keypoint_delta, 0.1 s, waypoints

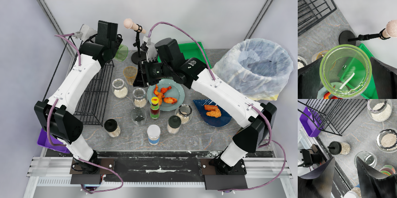R -58 557 401, -80 52 31, 58 51 63, 36. L -190 545 591, -31 50 81, 55 -60 58, 74. Camera 860, -2 87 50, 100 3 0

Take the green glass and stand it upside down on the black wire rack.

R480549477524548480536536492 L470505525418525454462455486
